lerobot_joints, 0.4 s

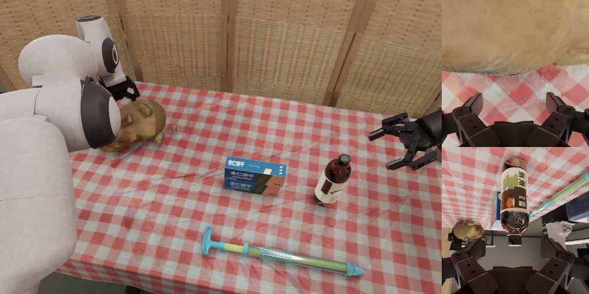R joints -51 38 35 -95 25 87 2, 537 -293 209, -30 81 -50, -94 -34 1, 85. L joints 18 57 2 -65 -5 116 114, 699 493 43, -8 -7 -99, -68 73 0, 85. Camera -2 9 811, 62 11 -78, 19 -98 0
{"right_j1.pos": -50.8, "right_j2.pos": 37.6, "right_j3.pos": 34.5, "right_j4.pos": -94.7, "right_j5.pos": 25.3, "right_j6.pos": 87.0, "right_j7.pos": 2.0, "right_grip.pos": 100, "left_j1.pos": 18.2, "left_j2.pos": 57.0, "left_j3.pos": 2.2, "left_j4.pos": -65.2, "left_j5.pos": -4.9, "left_j6.pos": 116.2, "left_j7.pos": 113.9, "left_grip.pos": 100}

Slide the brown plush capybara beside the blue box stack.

{"right_j1.pos": -50.8, "right_j2.pos": 37.6, "right_j3.pos": 34.5, "right_j4.pos": -94.7, "right_j5.pos": 25.3, "right_j6.pos": 87.0, "right_j7.pos": 2.0, "right_grip.pos": 100, "left_j1.pos": 14.9, "left_j2.pos": 43.7, "left_j3.pos": 2.4, "left_j4.pos": -90.8, "left_j5.pos": -5.0, "left_j6.pos": 129.9, "left_j7.pos": 111.1, "left_grip.pos": 100}
